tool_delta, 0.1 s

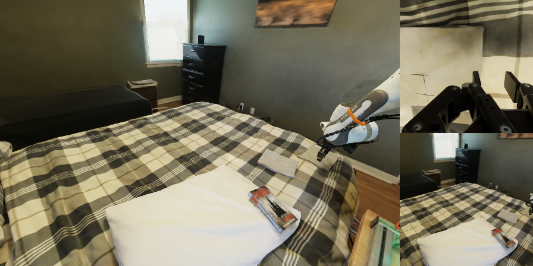R 726 549 695, 16 98 13, -79 21 -57, 36. Camera 710, 3 52 86, 100 -5 0

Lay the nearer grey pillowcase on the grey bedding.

R500494500500502498499
